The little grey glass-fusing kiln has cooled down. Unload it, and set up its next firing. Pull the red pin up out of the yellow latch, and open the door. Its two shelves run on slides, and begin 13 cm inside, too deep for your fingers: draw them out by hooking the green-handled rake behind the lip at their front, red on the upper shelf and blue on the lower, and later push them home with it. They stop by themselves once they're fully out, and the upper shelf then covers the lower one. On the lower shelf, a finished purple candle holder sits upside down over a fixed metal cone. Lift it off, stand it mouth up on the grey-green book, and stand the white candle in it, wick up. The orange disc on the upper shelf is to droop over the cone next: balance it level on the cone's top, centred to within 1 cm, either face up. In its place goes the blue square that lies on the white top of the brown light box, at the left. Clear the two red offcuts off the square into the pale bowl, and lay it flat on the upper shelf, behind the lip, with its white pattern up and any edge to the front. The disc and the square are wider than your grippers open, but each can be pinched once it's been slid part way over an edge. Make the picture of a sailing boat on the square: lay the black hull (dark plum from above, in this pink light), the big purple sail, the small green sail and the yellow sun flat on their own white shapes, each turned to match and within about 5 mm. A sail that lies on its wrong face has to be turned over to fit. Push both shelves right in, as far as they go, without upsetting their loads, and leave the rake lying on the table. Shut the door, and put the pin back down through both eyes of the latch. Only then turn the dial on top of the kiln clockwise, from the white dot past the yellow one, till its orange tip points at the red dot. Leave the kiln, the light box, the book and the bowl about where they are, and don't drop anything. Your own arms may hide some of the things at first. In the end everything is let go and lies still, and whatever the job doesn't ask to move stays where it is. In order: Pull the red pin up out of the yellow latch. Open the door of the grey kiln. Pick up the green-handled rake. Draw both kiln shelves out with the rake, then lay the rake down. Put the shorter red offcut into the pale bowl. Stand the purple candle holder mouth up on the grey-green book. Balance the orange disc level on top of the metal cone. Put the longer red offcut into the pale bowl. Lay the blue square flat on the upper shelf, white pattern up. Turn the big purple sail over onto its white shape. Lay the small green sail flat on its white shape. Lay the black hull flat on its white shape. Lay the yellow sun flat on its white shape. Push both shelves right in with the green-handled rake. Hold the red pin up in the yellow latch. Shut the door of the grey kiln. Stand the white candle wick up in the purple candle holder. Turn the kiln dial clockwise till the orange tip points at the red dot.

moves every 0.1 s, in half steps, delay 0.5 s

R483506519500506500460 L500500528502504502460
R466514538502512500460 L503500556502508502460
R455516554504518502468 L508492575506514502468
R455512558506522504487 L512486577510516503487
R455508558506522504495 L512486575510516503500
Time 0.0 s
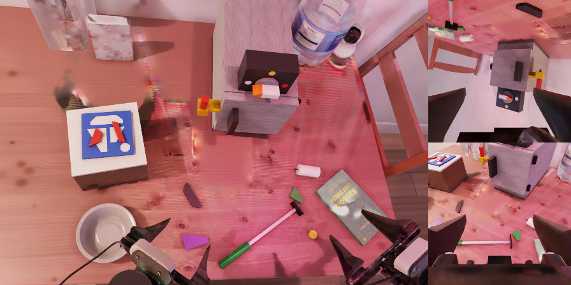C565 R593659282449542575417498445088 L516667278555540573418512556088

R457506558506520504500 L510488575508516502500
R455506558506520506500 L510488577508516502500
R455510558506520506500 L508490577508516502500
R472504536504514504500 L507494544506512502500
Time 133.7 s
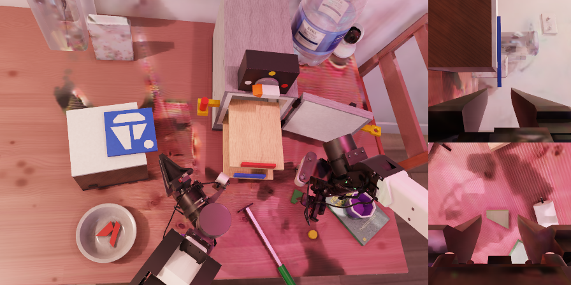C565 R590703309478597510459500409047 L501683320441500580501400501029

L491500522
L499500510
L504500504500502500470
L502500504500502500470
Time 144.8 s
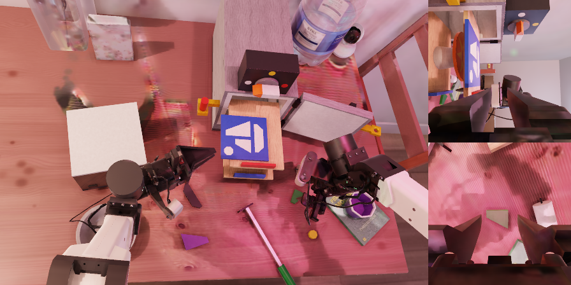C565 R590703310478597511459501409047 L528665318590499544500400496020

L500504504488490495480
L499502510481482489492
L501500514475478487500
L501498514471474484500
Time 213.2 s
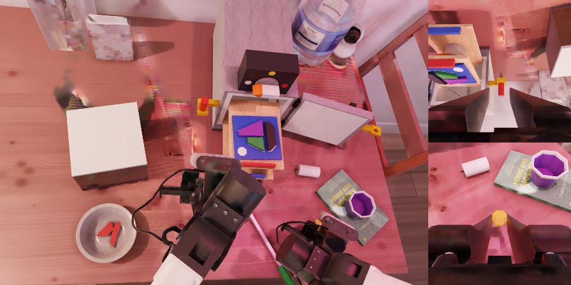C565 R593695288533571563412499547019 L522660305502571570400500504026

R469472516496490502490 L463498474500508500500
R469478520496488500490 L465500474500508500500
R458474528496486500490 L452504467500508500500
R446464537496484502490 L438500462500508500500
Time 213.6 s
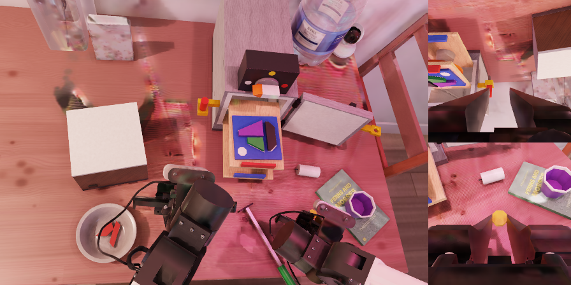C565 R587687292529572563409500542019 L511660300504571571400499506026

R463480522496488502490 L465500476500508500500
R463484522496486500490 L479502481500508498500
R452478531496484500490 L477502481500508498500
R442470541498480502490 L469498478500508498500
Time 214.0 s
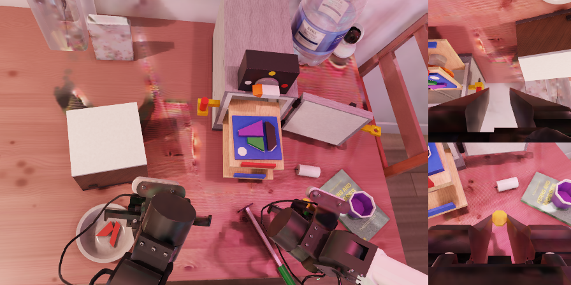C565 R581680297525572565407500536019 L501660294505571571400499507026

R441474543498480502490 L485500485500508498500
R439480543498478502490 L500500492500506498500
R439482543498478502490 L508500496
R439494543500478502490 L506498498
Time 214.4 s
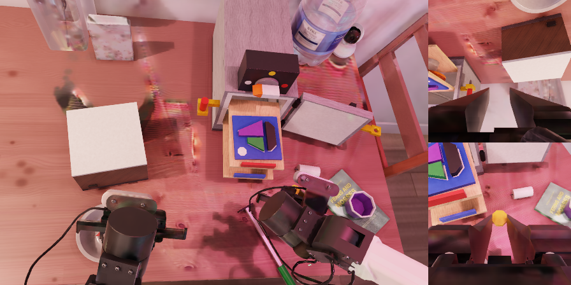C565 R573674302520573566404501529019 L492660290505570571400499509026

R446506539502478500490 L506498498
R452512533502480500490 L506498498
R458508530502484502490 L506498498
R467504522502488504490 L506498498
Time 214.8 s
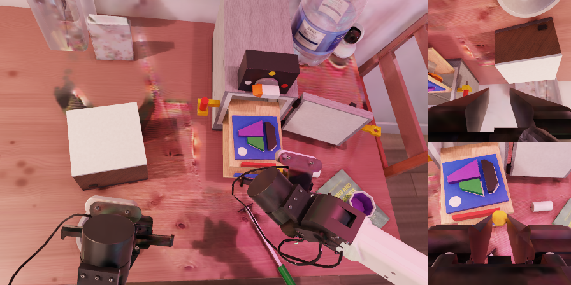C565 R563669311512573568402500518019 L488660288506570571400499510026

R473508518502490504490 L506498498
R475508517500492504490 L506498500
R475508515500492504490
R477508513500492504490
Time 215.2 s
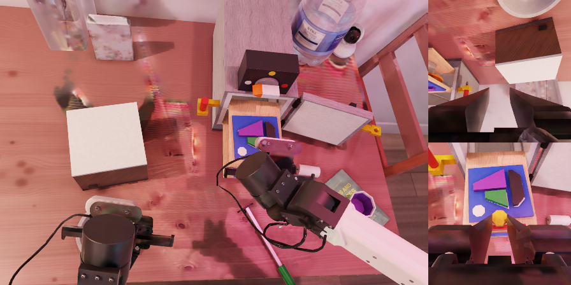C565 R555669318506572569400502506019 L488660288506570571400499510026

R477508513502492504490
R479508513502494504490
R479508511502494504490
R484506507500496504490
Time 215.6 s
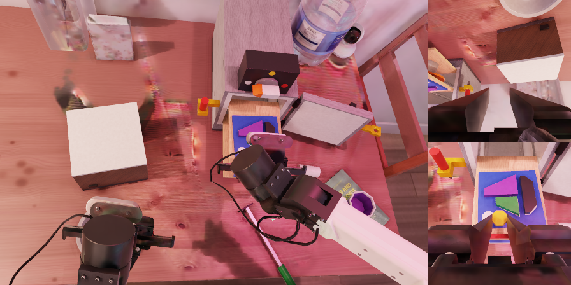C565 R552670321502571570400502502019 L489660287507570571401500511026

R486502505
R490502503
R492504502
R492504502
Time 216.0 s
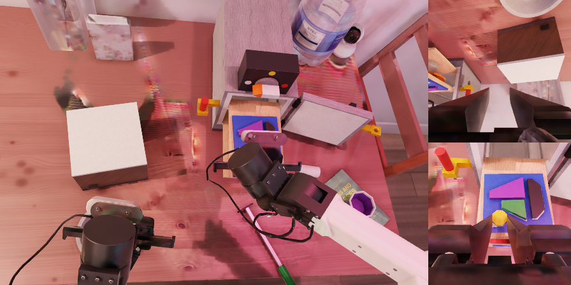C565 R549671323500571571400502499019 L489660287508570571401500511026

R490504501
R490504501
R490504501
R492504502
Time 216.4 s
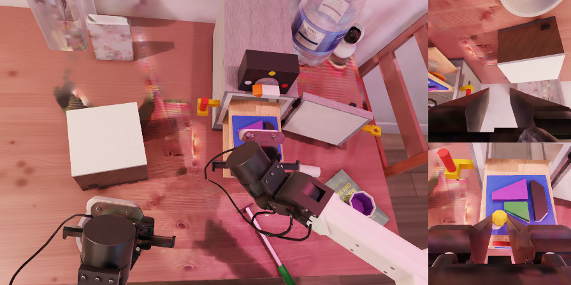C565 R549672323500570571400501498019 L489660287508570571401500511026

R492502502
R492502502
R494502502
R494502502
R494502502
R494502502
R494502502
R494502502
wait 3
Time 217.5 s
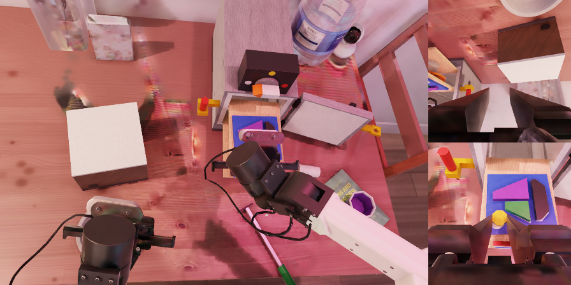C565 R548672323499571571400501498019 L489660287508570571401500511026

hold
hold
hold
R500506500
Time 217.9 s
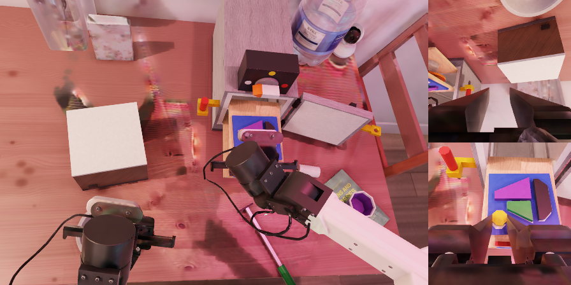C565 R548672323498571571400500497019 L489660287508570571401500511026

R498516500
R500520500
R498520500
R500512500
R500504500
R500500500500498500514
R500500500500498500508
R500500500500500500505
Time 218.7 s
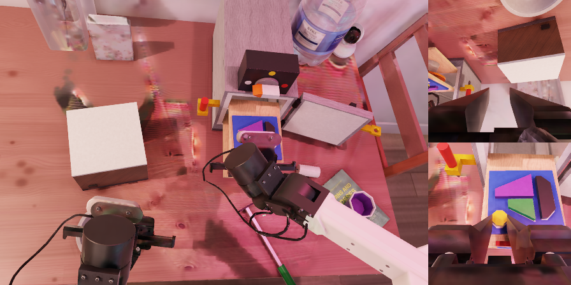C565 R548675323498571571400500497019 L489660287508570571401500511026

hold
hold
hold
R502484496
